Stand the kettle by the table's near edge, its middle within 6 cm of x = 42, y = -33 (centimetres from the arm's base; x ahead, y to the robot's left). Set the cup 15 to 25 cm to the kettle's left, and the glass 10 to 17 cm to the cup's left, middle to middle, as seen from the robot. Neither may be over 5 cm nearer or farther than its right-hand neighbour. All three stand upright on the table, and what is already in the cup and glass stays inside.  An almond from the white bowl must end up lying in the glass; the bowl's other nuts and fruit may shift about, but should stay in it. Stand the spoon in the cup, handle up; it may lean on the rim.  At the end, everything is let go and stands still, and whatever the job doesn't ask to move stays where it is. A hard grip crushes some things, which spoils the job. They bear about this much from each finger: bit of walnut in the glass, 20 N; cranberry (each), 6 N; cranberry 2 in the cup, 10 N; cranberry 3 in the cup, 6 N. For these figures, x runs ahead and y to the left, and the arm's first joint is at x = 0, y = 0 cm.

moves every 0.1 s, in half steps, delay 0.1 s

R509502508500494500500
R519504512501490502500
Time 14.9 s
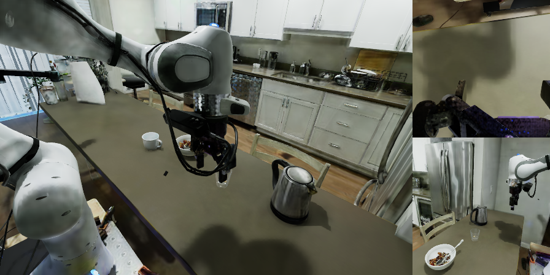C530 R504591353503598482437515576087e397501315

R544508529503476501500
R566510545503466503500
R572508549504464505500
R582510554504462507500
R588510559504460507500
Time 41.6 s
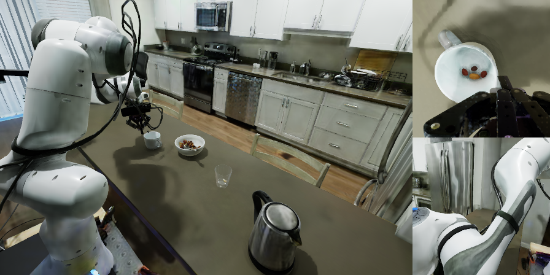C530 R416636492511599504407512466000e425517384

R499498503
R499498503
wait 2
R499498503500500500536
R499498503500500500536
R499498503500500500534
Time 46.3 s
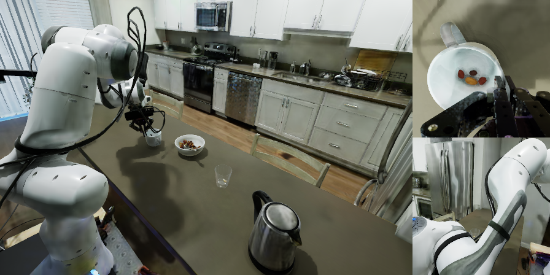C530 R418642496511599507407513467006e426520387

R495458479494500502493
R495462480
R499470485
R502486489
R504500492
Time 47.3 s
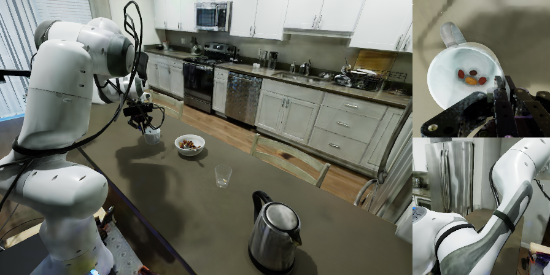C530 R418636493511599503407511466006e425517385

R499500509
R499500509
R501500508
R500500506
R502502506
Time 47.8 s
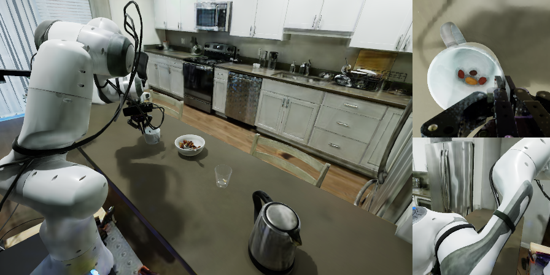C530 R417636493510599504407511466006e425517384

R501502504
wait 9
R519480481
R535458460
R557434432
R571412404
R570414389
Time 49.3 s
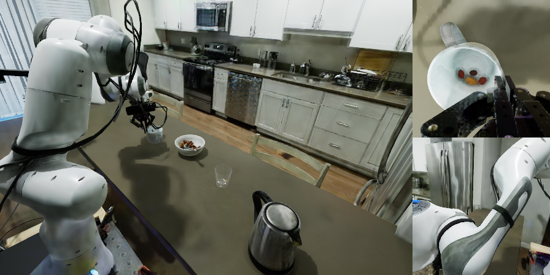C530 R426630489509599505406510467006e426513378

R562424384
R553438384
R550454386
R551464389
R552470393
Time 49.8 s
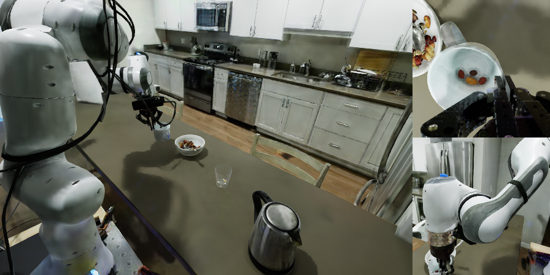C530 R436621475509599504406510467006e424505365

R555474396
R557476396
R558476398
R560476397
R559476400
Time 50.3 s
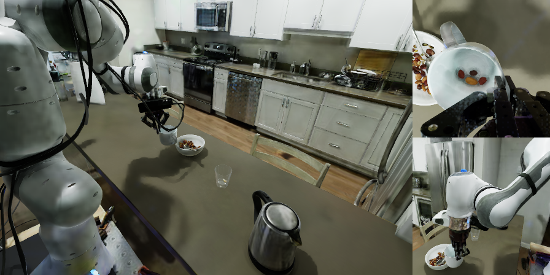C530 R447618460509600503406510467006e420500353

R557476400
R557476400
R555476401
R555476403
R554480403
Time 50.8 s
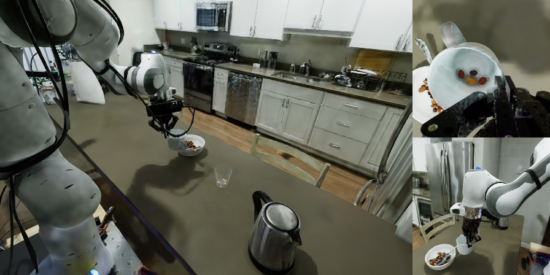C530 R460615444509599503406510467006e416498342

R554484403
R552486404
R552492406
R552496406
R553498408
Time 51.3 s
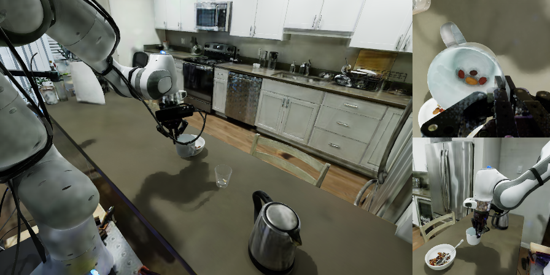C530 R472614429510599503406510467006e413497334

R551502408
R552502410
R552504412
R552504412
R554506412
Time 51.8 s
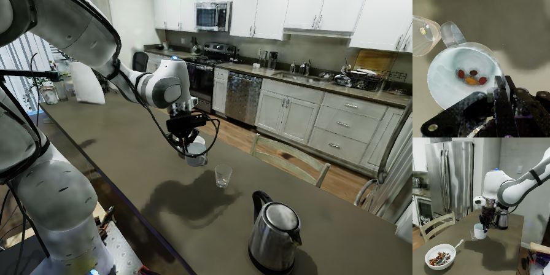C530 R483615416509600504406509467006e412497329

R554506412
R554508412501496496493
R554510412500496494493
R555512413498496494493
R552524417498496494493
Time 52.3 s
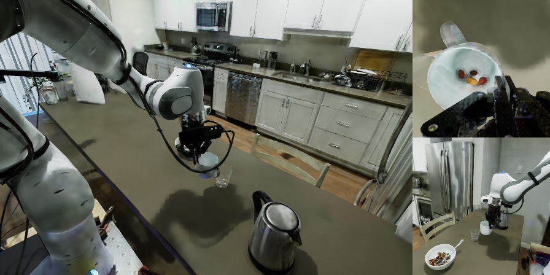C530 R495618401508600505406509468006e413497327

R549536422498496494493
R547548427498496494493
R543564434498494494493
R539576442497494497493
R535580448497494497493
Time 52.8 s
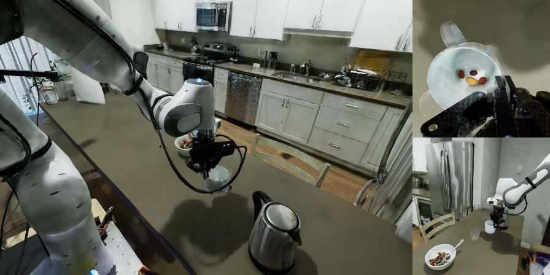C530 R503626390509599506406511468006e416497328

R524560464497496497493
R516556473497496497493
R511550482
R509548484
R506544485
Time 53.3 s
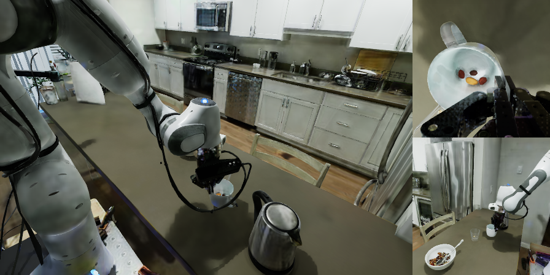C530 R507638385510599504406511467006e425498334

R502538489
R499532492
R498526494
R497522497
R495518498
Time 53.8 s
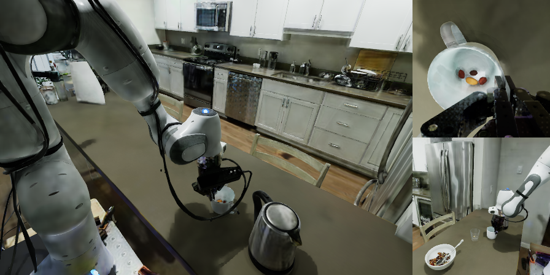C530 R508643384511599504406511467006e429499338

R495518498
R494518500
R493514498
R490516497
R489516498501498502525
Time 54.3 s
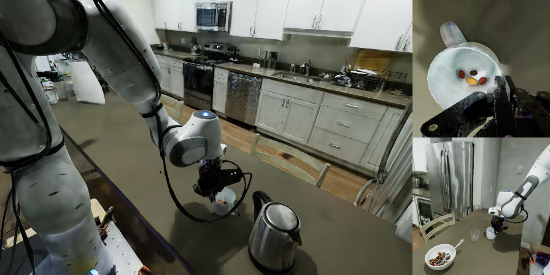C530 R508644384511599504406512467006e431499340

R489516498499498503525
R488516496499498503525
R489514498499498503517
R489510499500498500508
R491504499
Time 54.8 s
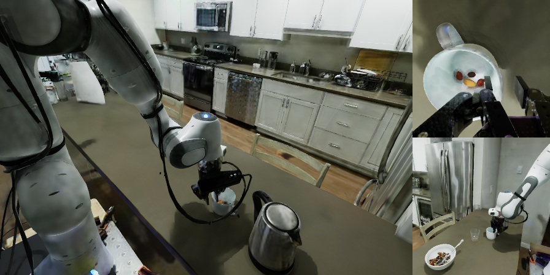C530 R508646384511599504407511466032e431499340

R493500498
R496498499
R497496499
R500496500
R500496500
R498496501
R498496501
R498496501
R498496501
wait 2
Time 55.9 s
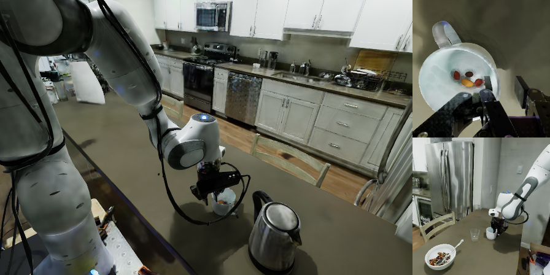C530 R507646384511599504407512466032e431499340

hold
R495460498
R492422496
R498412520497500503500
R509416544496502506500
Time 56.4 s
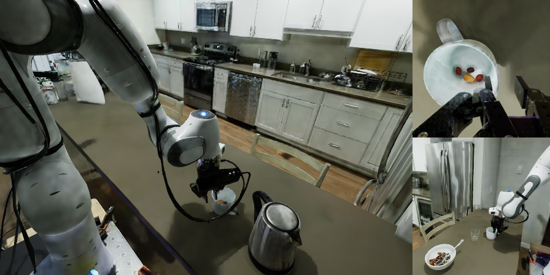C530 R507638385511599506407512465032e428498337

R517436556496502506500
R527464571492502507540
R532488582491504510540
R538502591491504511540
R542512598492506513540
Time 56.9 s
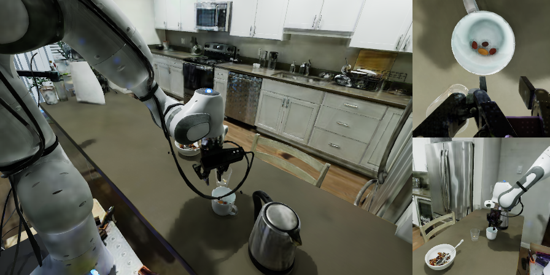C530 R510629398509599506407510464055e426498337

R545520601490506514536
R546522596489506512527
R537522576491506511519
R532530563491506510511
R526534552492506509500
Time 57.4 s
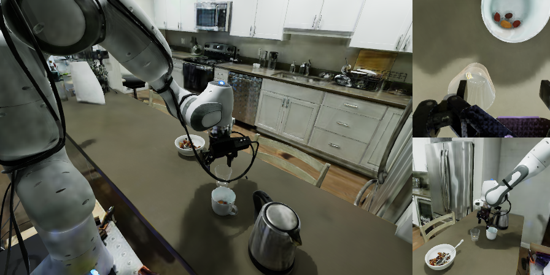C530 R516630411505600504407506464087e434501347

R523534547492506509500
R519532544493506511500
R516530539494506508500
R514528535494506508500
R511528532494504508500
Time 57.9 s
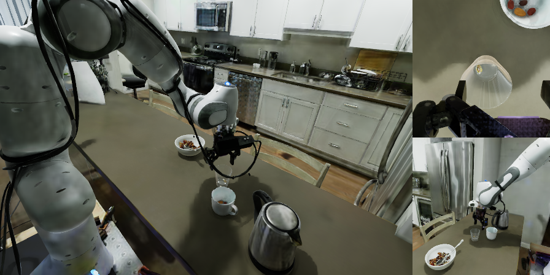C530 R519633417504600503407504464087e438503353

R508526529494506508500
R508526529494506508500
R507524527494506508500
R505522521494506508500
R504520518496506506500
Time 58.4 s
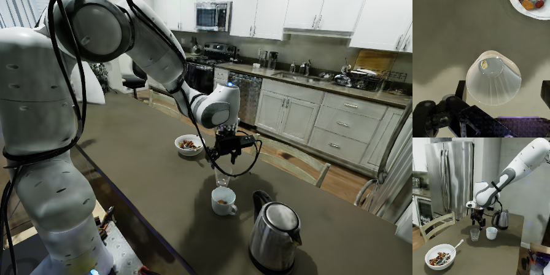C530 R520634420503600502407503464087e440505356

R503520514496506506500
R499518511496506506500
R499518511496506506500
R499518511496506506500
R501516510496504506500
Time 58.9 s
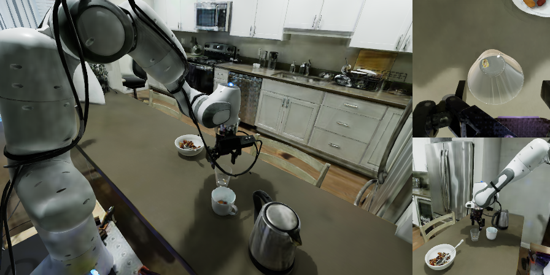C530 R520635421501600501406502465087e441506357

R504512507
R505508502
R504502499
R502498495
R501496496
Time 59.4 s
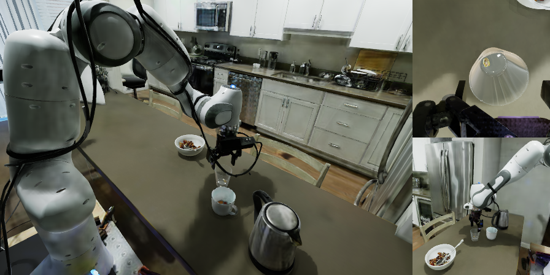C530 R521637422500600500406500466087e443507359

R499496496
R497496497
R495496498
R495496498
R495496498
R497496497
R497496497
R497498497
R497500497
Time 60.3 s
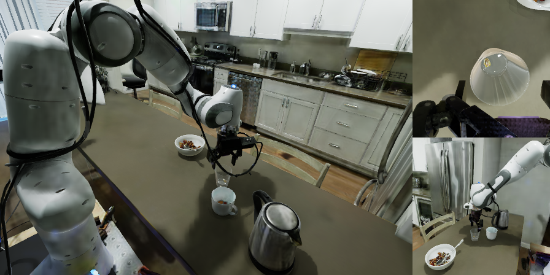C530 R521637422500600500406500466087e443507359

R499516498
R503530501
R503544503
R506552506
R511552509
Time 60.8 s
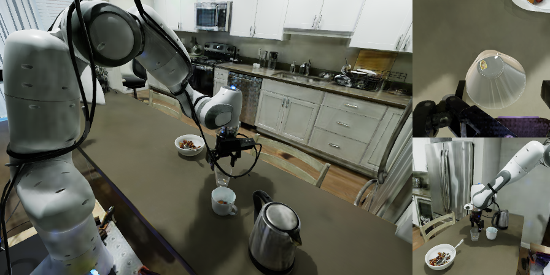C530 R519640421498600499406498466087e444507360

R514548510
R516536509
R513530508
R511530509503498497460
R511530509503498497460
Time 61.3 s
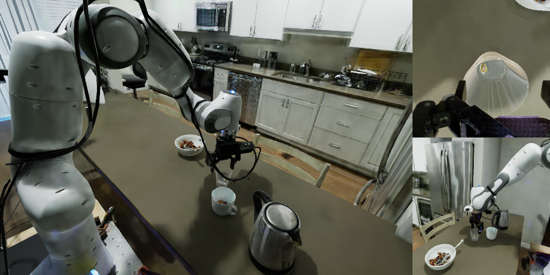C530 R520642421499600499406499466085e445508361

R508530506501498497460
R501536502500498500460
R496542501499498503460
R503536503500498500460
R511520509501498497460
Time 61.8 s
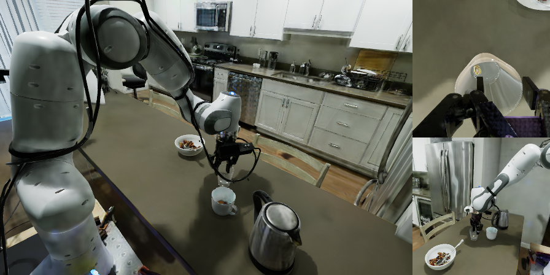C530 R519645421499600499406498466040e445509361

R513506508503498497460
R511494509503500497469
R509490508502500499478
R506490504502500499487
R496500495499500503493
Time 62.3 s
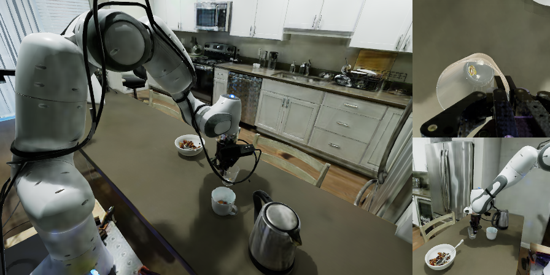C530 R522644423501600502406502466006e446510362

R488508489497500503494
R488508489497500503494
R489508491497500503494
R489508491
R489508491
R489506491
R489506491
R489472491
R489436491
R491438492
R501440497
